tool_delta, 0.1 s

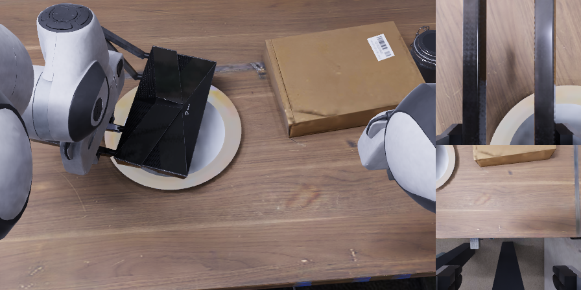R 263 572 334, 1 100 2, 100 -1 7, 78. L -202 782 518, -2 100 0, 21 1 98, 67. Camera 879, 0 84 54, 100 0 0

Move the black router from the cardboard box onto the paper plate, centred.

L500503503500500500459
